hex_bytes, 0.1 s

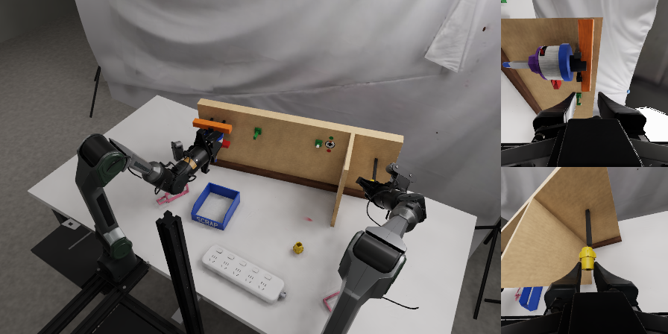R 352 839 751, -13 61 78, 82 51 -26, 22. L -107 791 924, 54 -1 84, 0 -100 -1, 39. Camera 1018, 0 70 71, 100 0 0

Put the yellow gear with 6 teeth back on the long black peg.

805800800800800800FFF80080080080080080099B
